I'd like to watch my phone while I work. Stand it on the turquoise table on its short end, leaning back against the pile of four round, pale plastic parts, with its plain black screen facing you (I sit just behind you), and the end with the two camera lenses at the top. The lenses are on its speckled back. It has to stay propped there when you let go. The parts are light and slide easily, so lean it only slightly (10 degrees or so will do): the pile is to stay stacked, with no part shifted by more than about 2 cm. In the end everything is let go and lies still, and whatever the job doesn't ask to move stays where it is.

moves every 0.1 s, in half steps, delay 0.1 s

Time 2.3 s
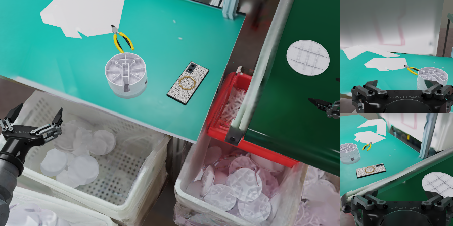C562 R596663353452557567581499559101e648627214 L425667345513531594599501486101e400668189

L570512521496510502500e464470539
L568516519494510503500
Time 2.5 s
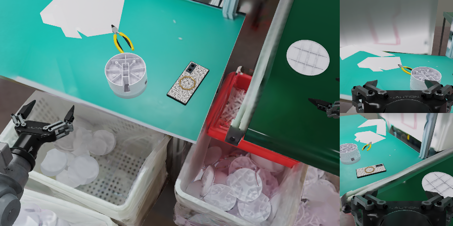C562 R596663353452557567581499559101e648627214 L432668347516532593598502482101e398667193

L570516519494510501500
L568514519496510502500e487496549
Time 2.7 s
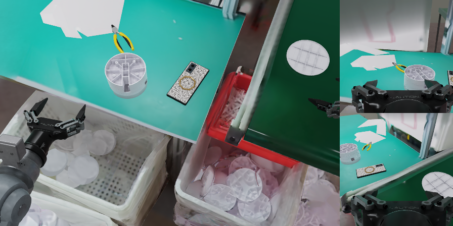C562 R596663353452557567581499559101e648627214 L439669349519535592598502479101e396667198

L566514521496508502500e483488553
L566518521494508501500
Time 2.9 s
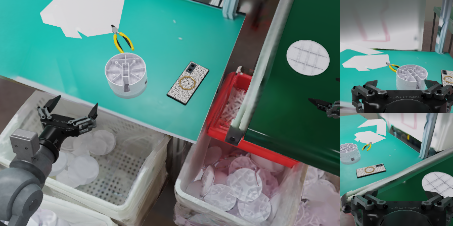C562 R596663353452557567581499559101e648627214 L446670352521536591597502476101e396667203

L568520521494510501500
L564520523494510501500e498500556
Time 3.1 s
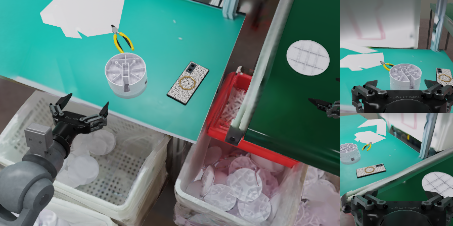C562 R596663353452557567581499559101e648627214 L453672354525538589596502472101e396668209

L564520523494508501500e494492558
L562522520496508502500
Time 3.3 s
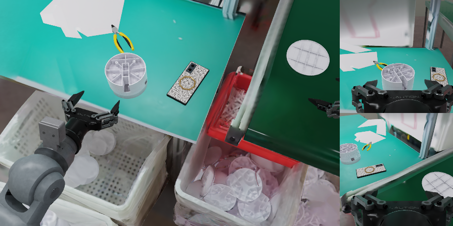C562 R596663353452557567581499559101e648627214 L459674356527540588595502470101e396669215

L566526521494510501500
L564528523494508501500e508500559
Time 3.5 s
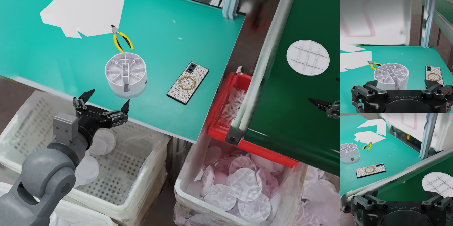C562 R596663353452557567581499559101e648627214 L466677358530542586594502466101e397669221

L562524524496508502500e502490559
L560530522494510503500
